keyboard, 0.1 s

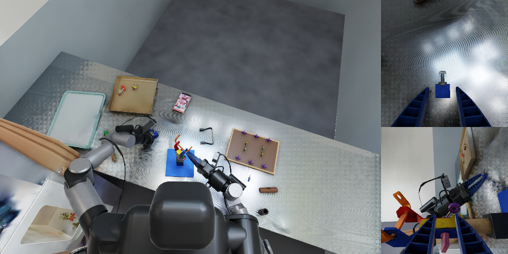R 6 1027 337, -72 1 69, -1 100 -2, 27. L -197 1177 515, 46 77 45, 68 2 -73, 39. Camera 1193, 2 90 43, 100 -2 0

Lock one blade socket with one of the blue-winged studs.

R> x1 L> f1 w1 x1
